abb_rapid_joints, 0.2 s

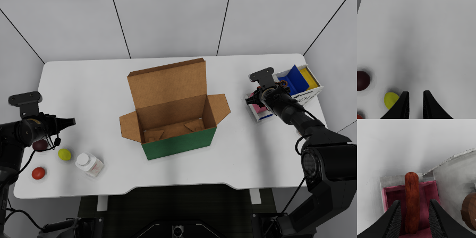R joints 3 107 -64 -38 22 22, 454 -323 123, 57 -18 -80, 14 -94 31, 27. L joints 10 67 -52 0 46 0, 295 362 229, 51 9 -86, 19 -98 0, 12. Camera 1 -1 880, 42 -1 -91, -1 -100 0
T_ROB_R: MoveAbsJ [3.5,106.5,-63.6,-38.1,21.7,21.9], vmax, fine, tool0;
T_ROB_R: g_MoveTo 26.6;
T_ROB_L: MoveAbsJ [10.1,67.2,-51.8,-0.1,46.3,0.1], vmax, fine, tool0;
T_ROB_L: g_MoveTo 12.1;

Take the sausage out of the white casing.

T_ROB_R: MoveAbsJ [3.5,106.8,-64.0,-38.6,21.4,21.8], vmax, fine, tool0;
T_ROB_R: g_MoveTo 26.2;
T_ROB_L: g_MoveTo 12.0;
